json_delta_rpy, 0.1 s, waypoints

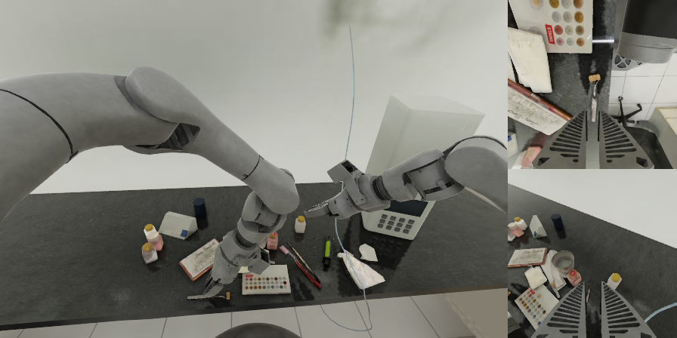R 389 -154 202, 51 43 -75, 65 -76 0, 25. L 224 161 44, -2 47 -88, -100 -6 -1, 20. Base. Camera -116 26 650, 86 1 -50, 2 -100 1

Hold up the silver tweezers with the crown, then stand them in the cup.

{"right": {"position": {"x": -0.7, "y": 0.1, "z": 0.1}}, "left": {"position": {"x": -0.8, "y": 3.0, "z": -6.4}, "grip": 0.18}, "base": {"forward": -0.6, "left": 0.0, "turn_left": 0.0}}
